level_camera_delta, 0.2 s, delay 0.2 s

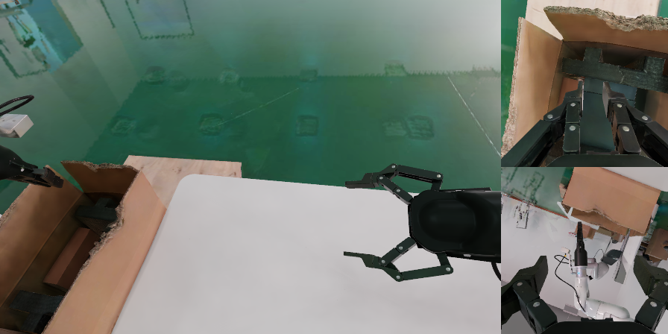R 99 346 186, -88 38 30, -17 34 -92, 94. L -539 454 381, -12 91 40, 99 14 -1, 23. Camera 700, -8 76 65, 99 11 0

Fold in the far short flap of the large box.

R500500500500500500501 L506500511503501501477
